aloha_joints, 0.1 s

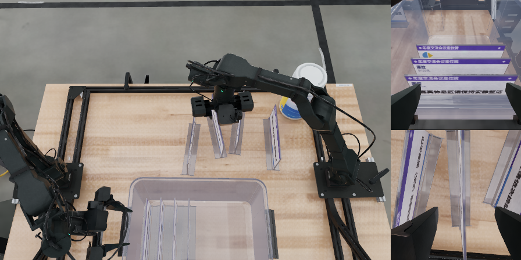R joints -24 125 119 -82 -3 -123, 176 -67 154, -2 2 -100, -13 99 3, 51. L joints -58 68 40 -18 -47 -37, -180 196 188, 0 -87 -50, -100 0 0, 79. Camera -312 16 1037, 44 0 -90, -1 -100 0
[-1.008, 1.189, 0.689, -0.307, -0.819, -0.652, 0.99, -0.413, 2.180, 2.077, -1.438, -0.047, -2.142, 0.64]

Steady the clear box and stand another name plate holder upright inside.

[-1.002, 1.199, 0.691, -0.324, -0.804, -0.647, 1.00, -0.417, 2.198, 2.094, -1.440, -0.033, -2.159, 0.63]
